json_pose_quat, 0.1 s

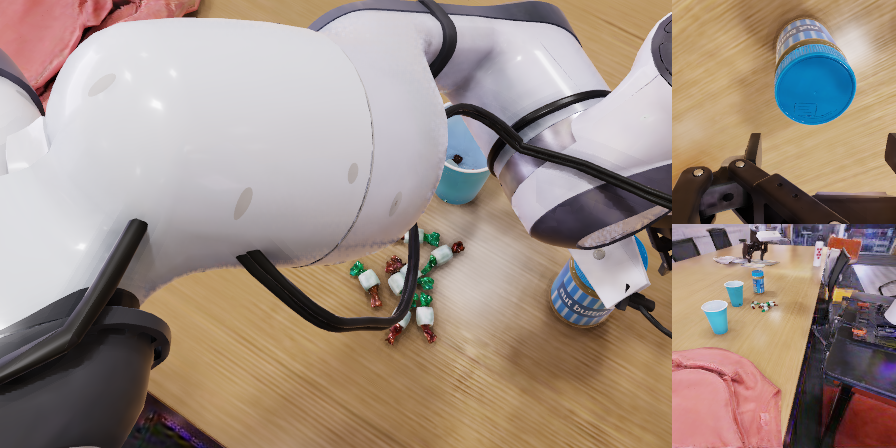R 750 -294 188, 23 -9 -97, 34 94 -1, 88. Camera 299 -316 921, 30 30 -91, 70 -72 0
{"arm": {"position": [0.750, -0.294, 0.188], "rotation": [0.119, 0.171, 0.978, -0.024], "gripper": 0.088}}

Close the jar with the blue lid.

{"arm": {"position": [0.721, -0.284, 0.219], "rotation": [0.102, 0.171, 0.980, -0.019]}}
